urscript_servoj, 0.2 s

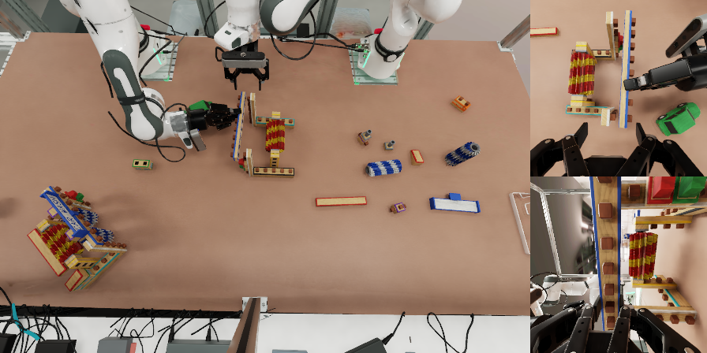R joints 42 30 -18 -134 107 86 -72, 351 -75 177, -20 98 0, 0 0 -100, 31. L joints -52 15 -17 -112 23 129 -83, 275 -41 219, 26 0 -97, -2 -100 -1, 80. Camera 839 24 935, -32 0 -95, -1 100 0
servoj([0.7414, 0.5284, -0.3110, -2.3333, 1.8650, 1.5084, -1.2542]) # right
rq_move(164) # right
servoj([-0.9011, 0.2603, -0.3028, -1.9623, 0.3980, 2.2596, -1.4454]) # left
rq_move(24) # left

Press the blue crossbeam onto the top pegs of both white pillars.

servoj([0.7412, 0.5343, -0.3091, -2.3266, 1.8658, 1.5081, -1.2518]) # right
rq_move(254) # right
servoj([-0.9011, 0.2594, -0.3028, -1.9628, 0.3980, 2.2596, -1.4454]) # left
rq_move(23) # left
